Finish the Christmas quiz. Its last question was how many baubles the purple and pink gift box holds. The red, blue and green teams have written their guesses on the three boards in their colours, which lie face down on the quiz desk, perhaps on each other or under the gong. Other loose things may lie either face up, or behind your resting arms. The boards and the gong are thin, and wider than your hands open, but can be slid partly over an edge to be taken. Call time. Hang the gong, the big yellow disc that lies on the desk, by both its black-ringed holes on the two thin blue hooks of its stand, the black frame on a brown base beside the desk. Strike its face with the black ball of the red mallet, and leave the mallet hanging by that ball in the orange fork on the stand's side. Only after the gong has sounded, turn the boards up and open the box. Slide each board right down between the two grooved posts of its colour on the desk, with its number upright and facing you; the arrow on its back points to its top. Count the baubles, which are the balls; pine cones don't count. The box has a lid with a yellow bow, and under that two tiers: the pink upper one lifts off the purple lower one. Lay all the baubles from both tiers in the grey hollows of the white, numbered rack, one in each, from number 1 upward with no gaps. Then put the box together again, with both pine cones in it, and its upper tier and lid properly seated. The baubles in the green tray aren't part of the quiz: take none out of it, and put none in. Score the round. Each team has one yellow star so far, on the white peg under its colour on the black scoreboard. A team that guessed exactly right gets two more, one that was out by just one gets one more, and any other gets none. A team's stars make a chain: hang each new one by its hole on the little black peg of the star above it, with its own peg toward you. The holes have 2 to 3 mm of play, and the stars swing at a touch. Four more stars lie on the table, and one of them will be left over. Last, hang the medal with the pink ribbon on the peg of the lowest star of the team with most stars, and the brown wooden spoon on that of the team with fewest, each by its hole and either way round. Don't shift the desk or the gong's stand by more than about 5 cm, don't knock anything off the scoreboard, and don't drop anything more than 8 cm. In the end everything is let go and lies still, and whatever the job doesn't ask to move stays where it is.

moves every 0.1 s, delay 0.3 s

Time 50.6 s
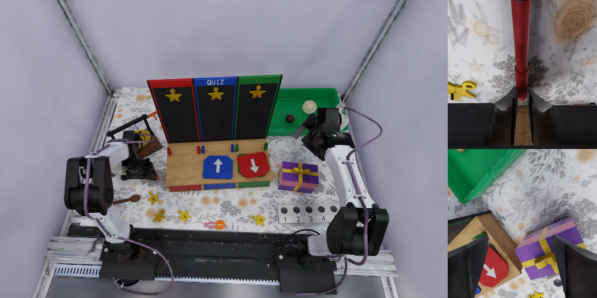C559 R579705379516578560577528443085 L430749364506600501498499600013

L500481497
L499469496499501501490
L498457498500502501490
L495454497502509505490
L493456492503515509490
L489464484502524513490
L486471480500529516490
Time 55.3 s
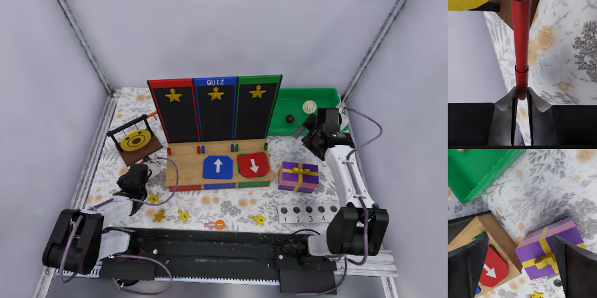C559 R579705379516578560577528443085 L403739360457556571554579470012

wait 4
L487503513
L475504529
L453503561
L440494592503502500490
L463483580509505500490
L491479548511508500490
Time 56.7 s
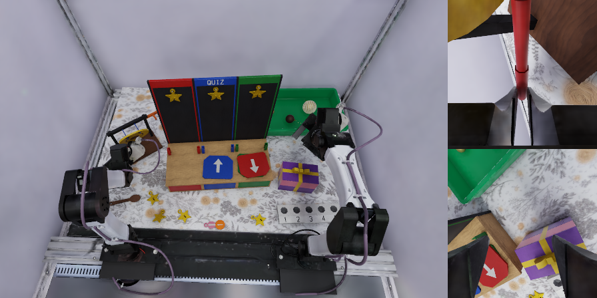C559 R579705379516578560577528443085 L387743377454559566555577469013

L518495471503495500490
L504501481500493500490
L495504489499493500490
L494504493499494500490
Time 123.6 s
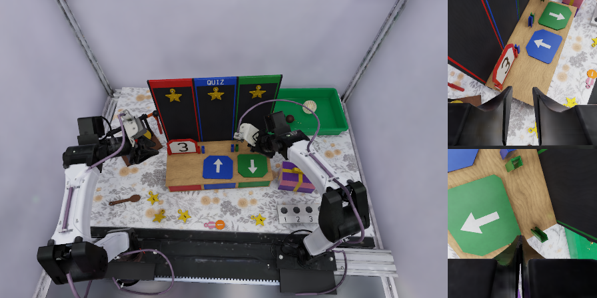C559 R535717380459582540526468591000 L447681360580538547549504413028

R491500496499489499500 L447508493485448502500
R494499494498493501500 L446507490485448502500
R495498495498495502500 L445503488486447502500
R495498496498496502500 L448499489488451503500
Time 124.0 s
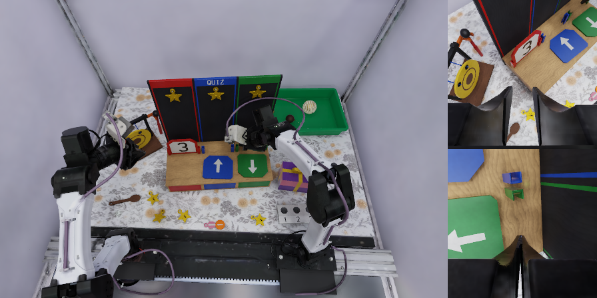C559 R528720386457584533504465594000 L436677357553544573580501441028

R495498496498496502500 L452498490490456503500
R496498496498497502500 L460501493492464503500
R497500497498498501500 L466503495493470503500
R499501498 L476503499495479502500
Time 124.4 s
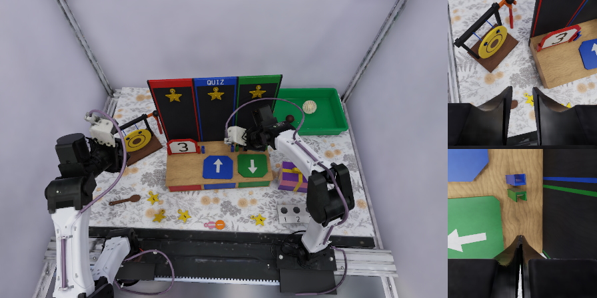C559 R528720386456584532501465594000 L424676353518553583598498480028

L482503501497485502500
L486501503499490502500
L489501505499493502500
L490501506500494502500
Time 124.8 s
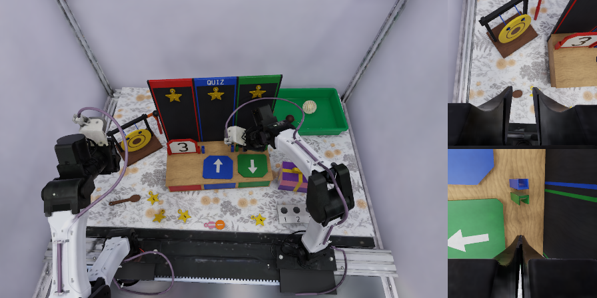C559 R527720385454584529499467594000 L418675350499557582600498502028

L491501506500495502500
L492500506500496502500
L494500506500497502500
L496499506
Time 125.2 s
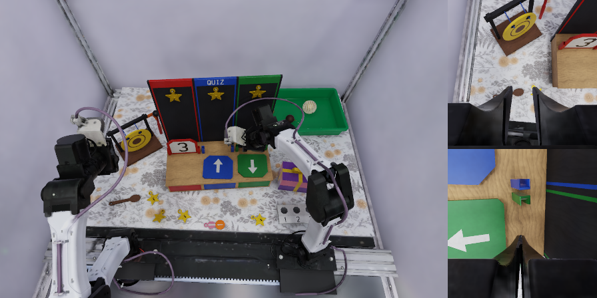C559 R527720385454584529499467594000 L416676349495558581600499507028

L498497504
L500496502
L501497501
L502498500
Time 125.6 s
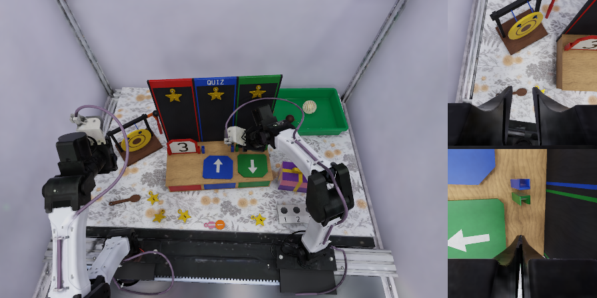C559 R527720385454584529499467594000 L414677351491559580599500510028

L502499500
hold
hold
hold
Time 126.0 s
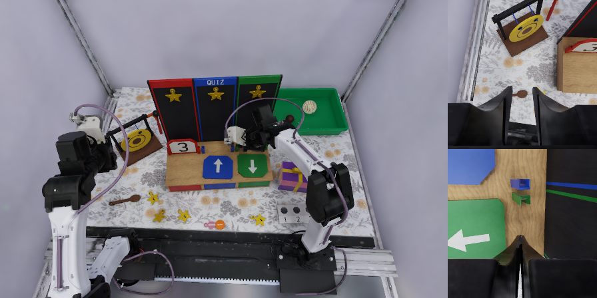C559 R527720385454584529499467594000 L414676351491558581599501510028

hold
R500509500501501501500
R500518500
R500524500
R500528498500502501500
R500526500
R500524500
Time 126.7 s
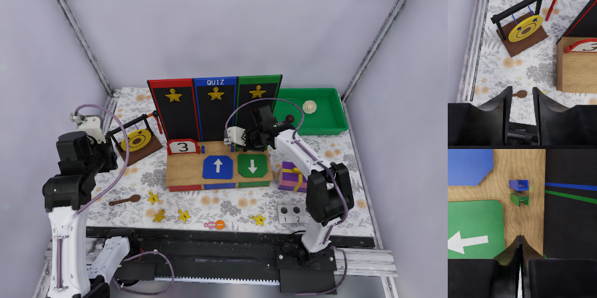C559 R527721385454584530499466594000 L415676351492558581600501510028

R500517501
R500512500
R500508499
R501507498
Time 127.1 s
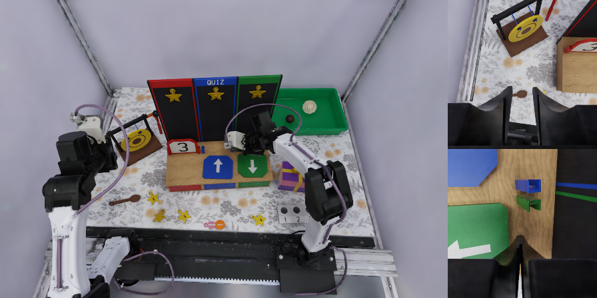C559 R527728385454583530500466594000 L415676351492558581600501510028

R501508497
R502509496
R502507496
R501504498
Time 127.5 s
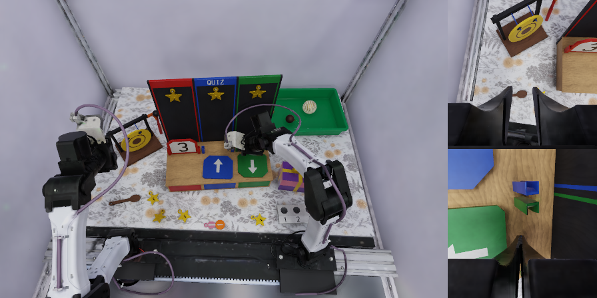C559 R526728386453583531500465594000 L415676351492558581600501510028

R501503498
R501503498
R501503498
R501503498
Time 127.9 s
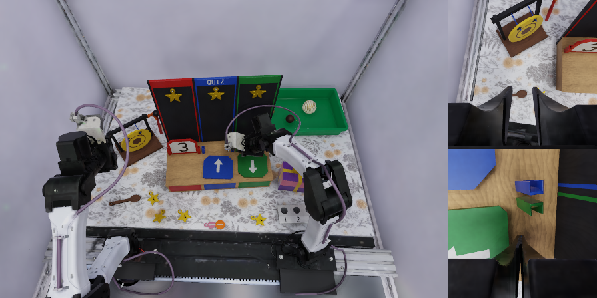C559 R526729385453583531501466594000 L415676351492558581600501510028

R501503498
R501503498
R501503498
R501503498
R501503498
R501503498
R501504493
R501505488
R501505482499498499500
R501505477498497499500
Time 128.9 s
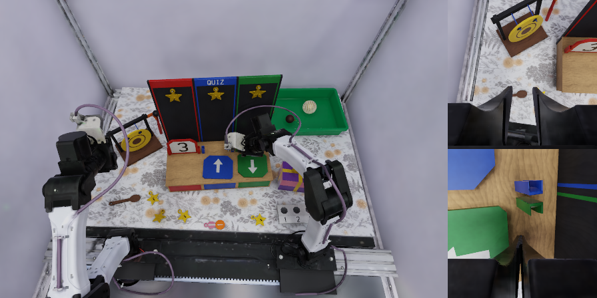C559 R526729385453582532502465594000 L415676351492558581600501510028

R501505472496496498500
R500506467495496498500
R500506465494496498500
R501505465494496498500
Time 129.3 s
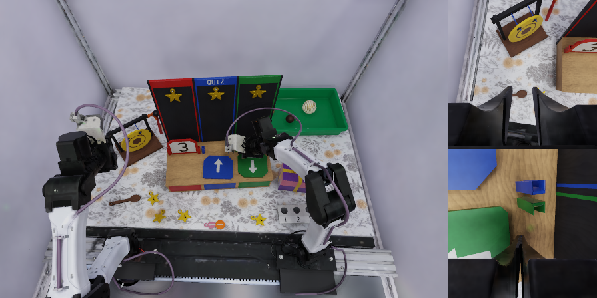C559 R526729384452580535501460592000 L415676351492558581600501510028

R502505466493496498500
R502505467493496498500
R502505472493497498500
R502505476493498498500
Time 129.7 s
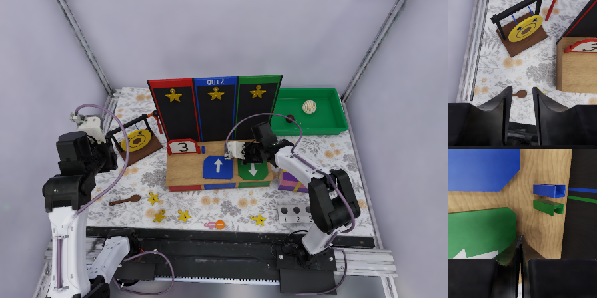C559 R525729379451580535498459591000 L415676351492558581600501510028

R502505481493498498500
R503505483493499498500
R503505483493498498500
R503505483493498498500
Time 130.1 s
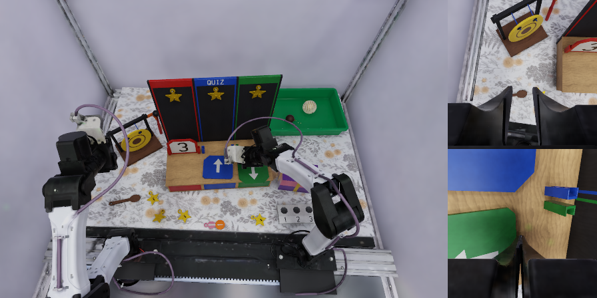C559 R525729376451580535496458591000 L415676351492558581600501510028

R503505483493499498500
R502505485493499498500
R502505488494499499500
R502504492495500499500
R502504494496500499500
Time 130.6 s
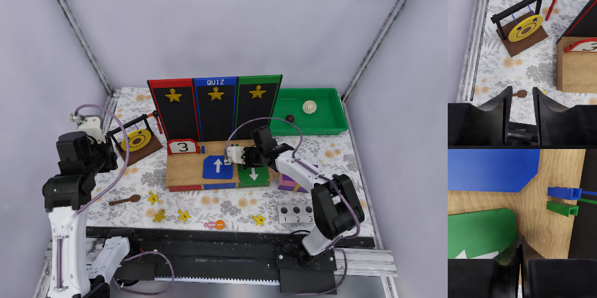C559 R525729374451581533495460591000 L415676351492558581600501510028

R502504495497500499500
R502504495497500499500
R502504496497500499500
R502504496
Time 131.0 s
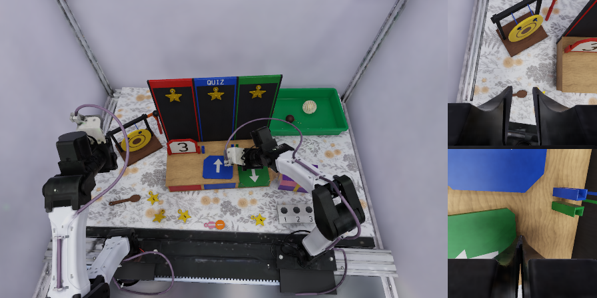C559 R525729373451581532495461592000 L415676351492558581600501510028

R501504497
R501504498
R501504498
R501504498
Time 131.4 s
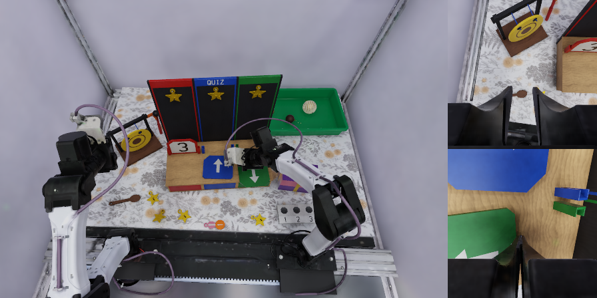C559 R525729372451582531495462592000 L415676351492558581600501510028

R501503499
R501503499
R501503499
R501503499
R501503499
R501503499
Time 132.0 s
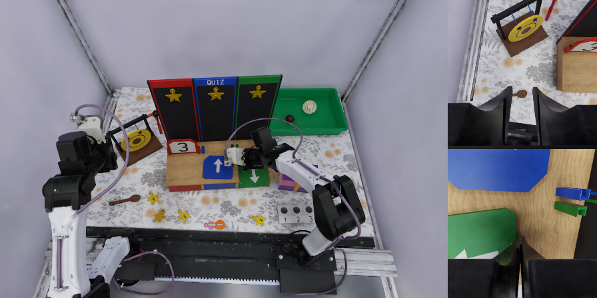C559 R525729372451582530495463593000 L415676351492558581600501510028

R501503499
R501503499
R501503499
R500497508503501502500 L509504500504505503500
R498491517507502504500 L518507500508509506500
R497480521511502506500 L533515500514518511500
R495470524514502507500 L541520500519522515500
R495456526518503510500 L544520504524524518500
R495442528522504512500 L544518508527523520500
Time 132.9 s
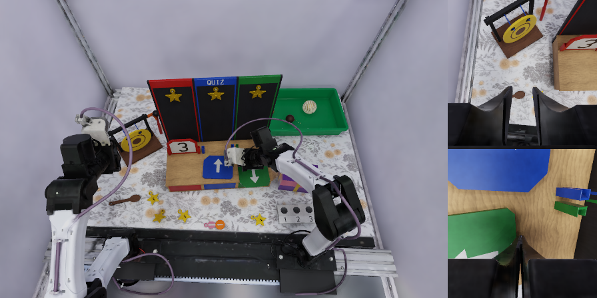C559 R525729372451582530495463593000 L421678350499555584600503499028

R504436524522510514500 L542514511529522520500
R512430522522516516500 L542513512530520520500
R526427517521527519500 L542510511531520519506
R536426512519535521500 L543508510532521517506
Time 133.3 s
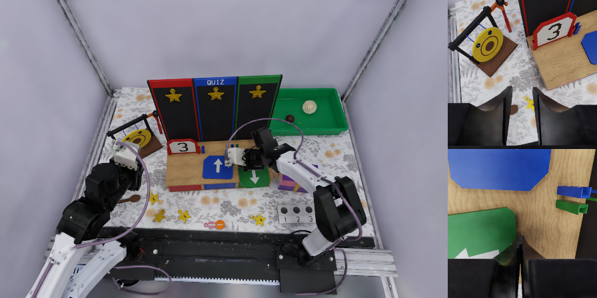C559 R526727371450581531498463593000 L439688346524537590592521467028

R544426509518541521500 L545508509532522517505
R548425508517545521500 L547507508533524516500
R551427507516547521500 L551506506533526516500
R554431504514548521500 L557506503532529516500
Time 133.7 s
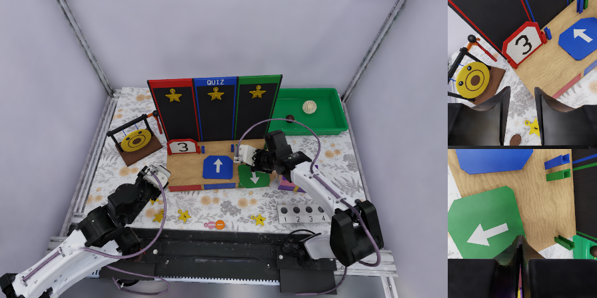C559 R535717364451575545526463589000 L455696346545521587574546451034

R556434501514548520500 L561506500532532516500
R557435499513548519500 L563505497532534515500
R558434498513548519500 L563503495533535513505
R559431498514548518500 L563498493534536511505
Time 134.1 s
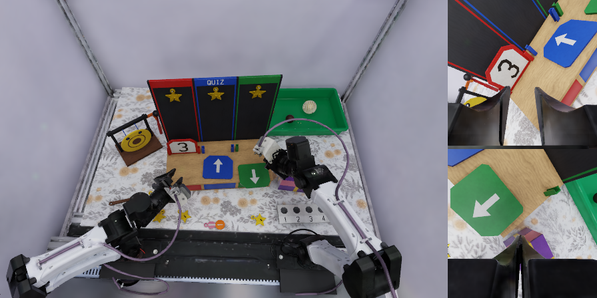C559 R548706358461569561560469573000 L467703348560512579554567449034

R560425499516548518500 L562495490535537509505
R560423497517548517500 L560491489536538507500
R555428497517543514500 L559485490537538506500
R550434497516538511500 L561483491537538505500
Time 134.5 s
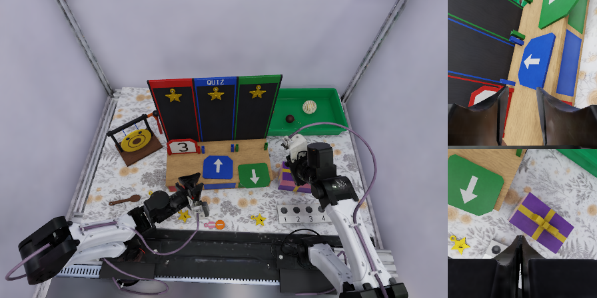C559 R563699350481569569590484541000 L486716347580516557519584450039

R539442502517529507500 L556483491534535505500
R532448506517523503500 L548490490530532506500
R522454512519514499500 L533496489523525506500
R517456517520509496500 L523502491518519506500
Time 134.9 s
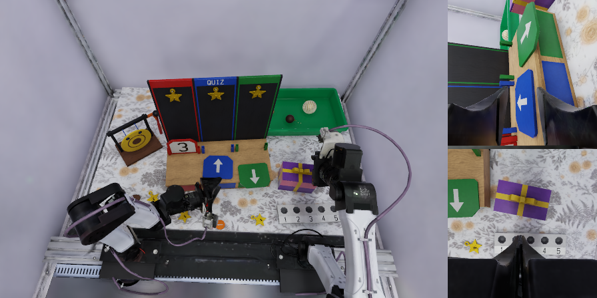C559 R576688343500570571600498502000 L503721345594516531494595470040

R515456520522506494500 L511507492510512505500
R514456522522505494500 L504509493506508504500
R515454524523505493500 L500507495503505503500
R515454524523505493500 L499505497502503502500
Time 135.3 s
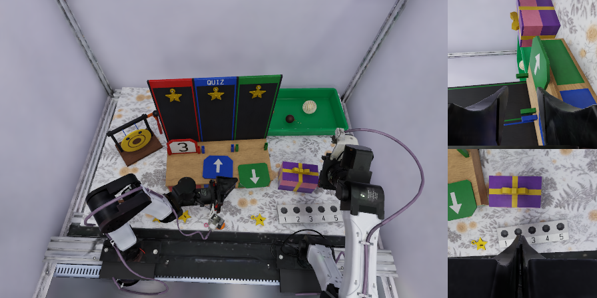C559 R579687339504573568599504489000 L514718343598514512487599494040

R514457525522504493500 L498504499
R512465524520503494500 L498504499
R509472523517502495500 L498504499
R506478521514501496500 L499503499
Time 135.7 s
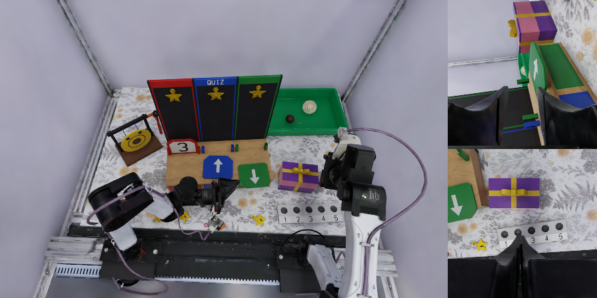C559 R580684339506571570599503487000 L515719342598515508485599498040

R504482519511500497500 L499503499
R502485516509499498500 L499503500
R500488513507499498500 L499502500
R500491509506499499500 L499502500
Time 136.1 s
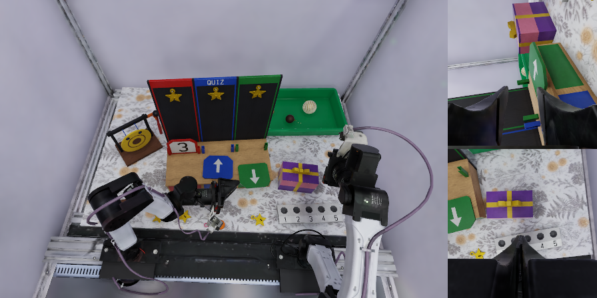C559 R583679341512564576599501484000 L515720342598516507484599499040

R499494506504499499500
R499497503
R498501501
R499502499
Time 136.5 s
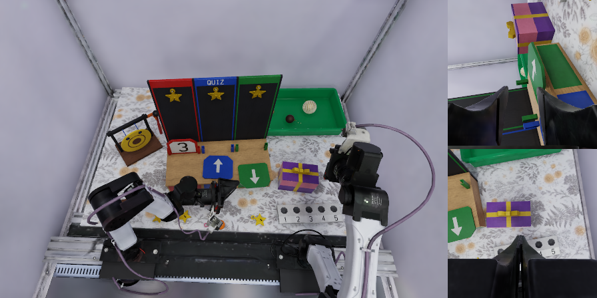C559 R584676344513559580599500484000 L515720342598516507484599499040

R499502498
R499503498
R499503498
R499503498
R499503499
R499503499
R499503499
R499502498 L501508503
R499503498 L502516506499500498500
R499503499 L505522509
R499503499 L508518511501500495500
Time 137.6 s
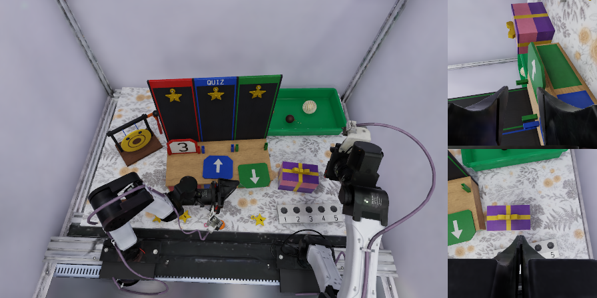C559 R584675345513557581599500484000 L515720342598517507483599499040

R499503499 L516501510503500493500
R499502499 L523487511505501491500
R500502499 L528479511505501491500
L528481510504500493500
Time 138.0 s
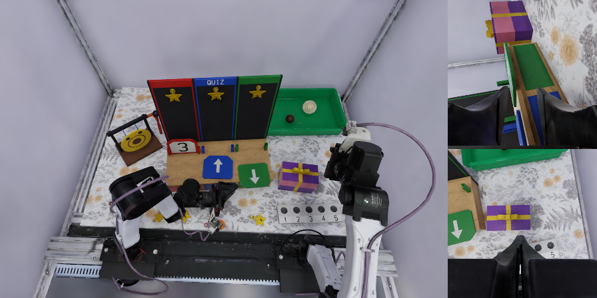C559 R584675345513557581599500484000 L515733343597522507478598495040

L527488507502500495500
L526493506500499497500
L524496508
L522498509
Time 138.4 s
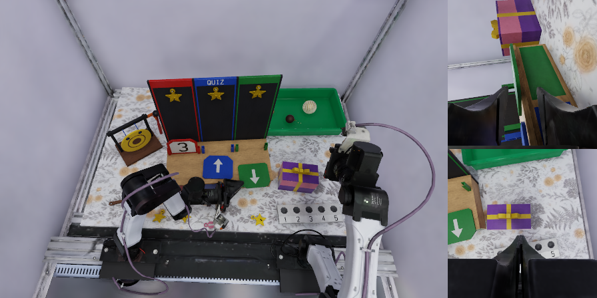C559 R583676345513558581599500485000 L521731346598516507484599499040

L516498507
L510499505
L506498503
L506497503
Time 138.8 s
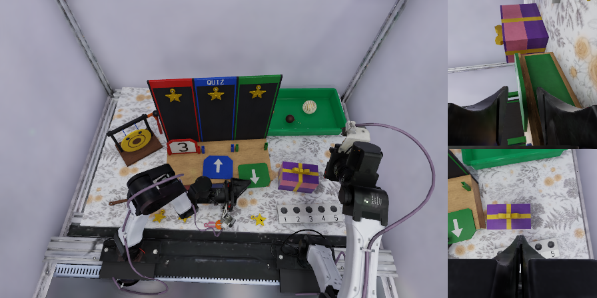C559 R583676344513558581599500485000 L527730347599514506486599500040

L506497503
L505496503
L503498502
hold
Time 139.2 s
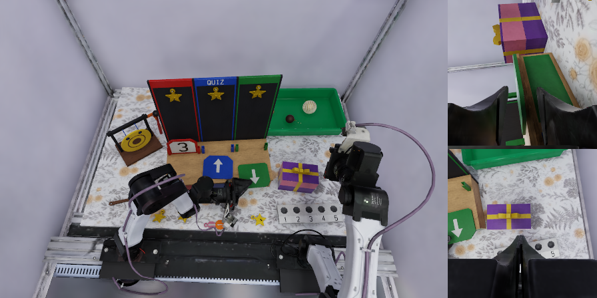C559 R583676344513558581599500485000 L528730347599514507486599499040

hold
hold
hold
L500496500501500500491
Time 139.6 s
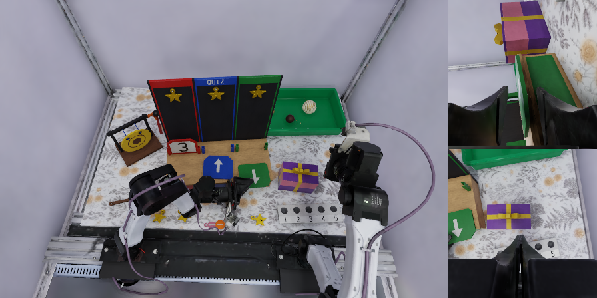C559 R583676344513558581599500485000 L529730348599514508486599498040

L500492500501500500491
L501489499501500500482
L501485499502500499489
L501482500502500498472
L501480500503500497479
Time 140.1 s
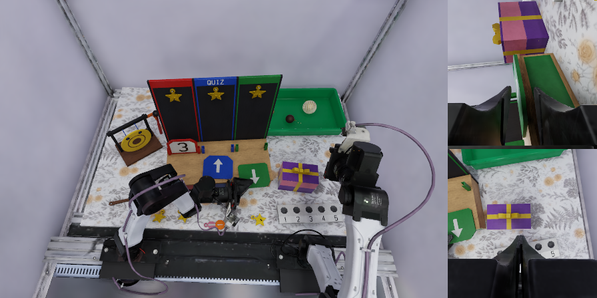C559 R583676344513558581599500485000 L529731348598515508485599497030

L500483501503500498488
L497501499
L498497499
L498497499
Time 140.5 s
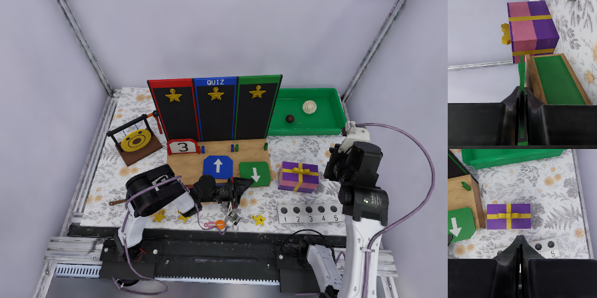C559 R583676344513558580599500485000 L530727348599513508487599499005

L498486499
L498475499
L498464499499500500496
L500456500498500498496
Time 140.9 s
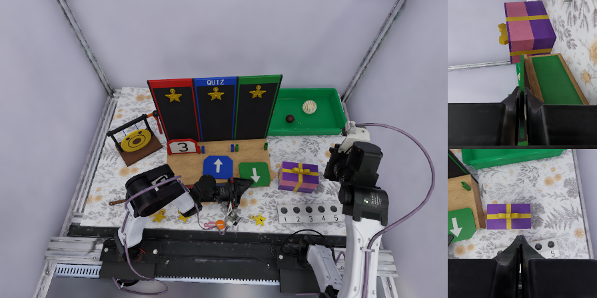C559 R583676344513558580599500485000 L530727348599514508486599498005

L503463502490499496496
L506472504482499494496
L508477509474499493496
L508477513469498492496
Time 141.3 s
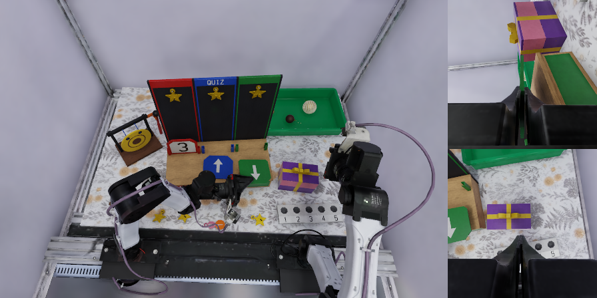C559 R583676344513558580599500485000 L529719348598516508485599496005

L507470516466499490496
L506463520465499488496
L503461523464499487496
L501462523464500488496
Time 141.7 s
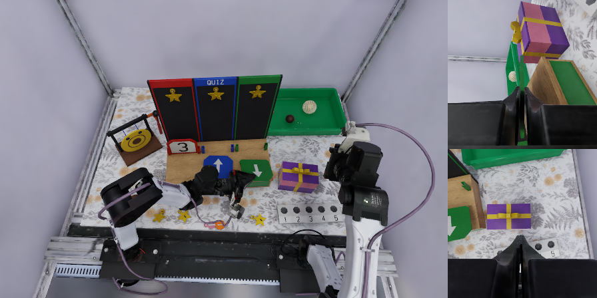C559 R583676344513558580599500485000 L531716349598517508486595472005

L499462523464501488496
L498460524464501488496
L496459527464501488496
L495459529463502488496
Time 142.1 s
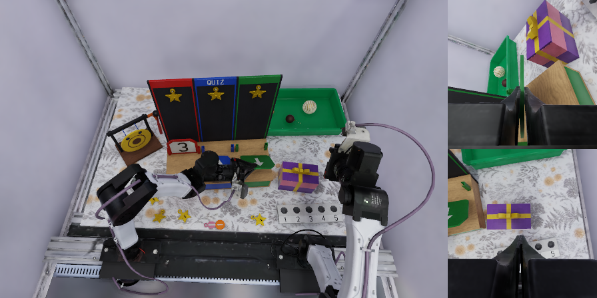C559 R583676344513558580599500485000 L532708358599512508495580440005

L492461531463502489496
L491465533462502490496
L490473535463503492496
L490480536463503493496
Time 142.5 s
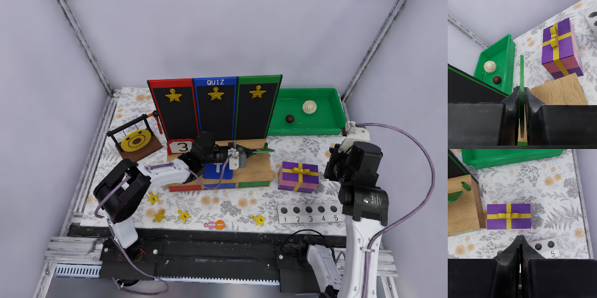C559 R583676344513558580599500485000 L531697368599505509504555417005

L492495529470504495496
L494506522476504496496
L498517512484504497496
L500520508489504498496
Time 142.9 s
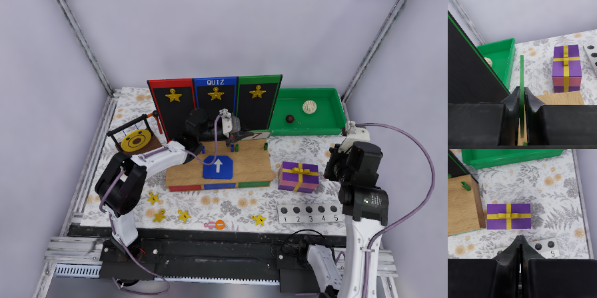C559 R583676344513558580599500485000 L528686380599500510510525404005

L501511505496503498496
L500501505501503497496
L499494504504502496496
L499493505504502496496
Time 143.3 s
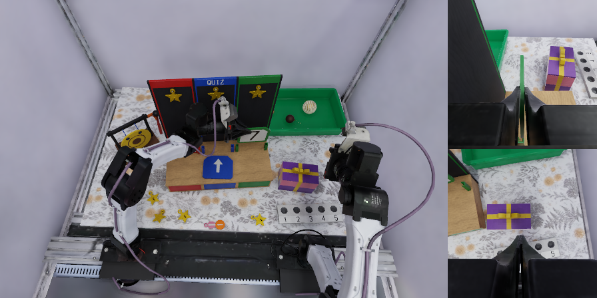C559 R583676344513558580599500485000 L527692384600503509509505401005

L499494505504502497496
L499495505504502497496
L499495505504501497496
L500495504503501498496
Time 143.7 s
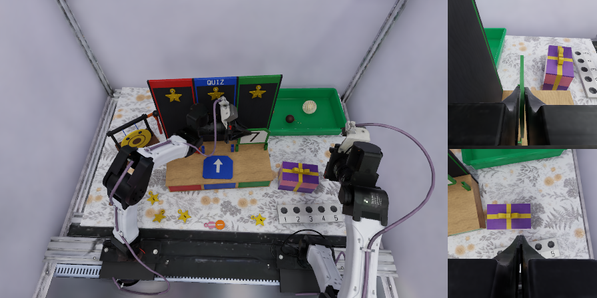C559 R583676344513558580599500485000 L527692384600502508508503400005

L501495501503501499496
L501496500
hold
hold
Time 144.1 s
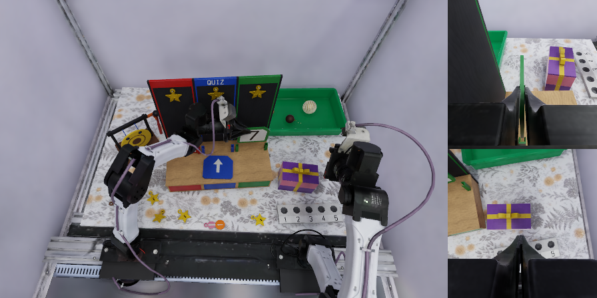C559 R583676344513558580599500485000 L527692386600500507507505400005

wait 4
L500508500
L500515501
L500521501
L500527500498499501496
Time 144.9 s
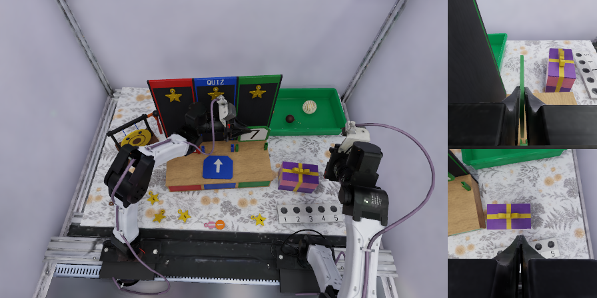C559 R583676344513558580599500485000 L527691385600499506506506400005

L499523499
L499518498
L499511498
L499508498
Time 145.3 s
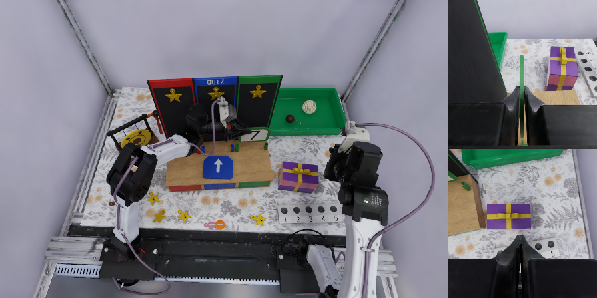C559 R583676344513558580599500485000 L527694386600500506506506400005

L499509498
L499510498
L499509498
L500506499
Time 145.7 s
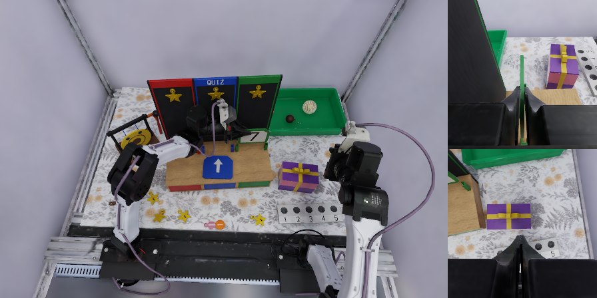C559 R583676344513558580599500485000 L527695386600500506506506400005

L500503500
hold
hold
hold
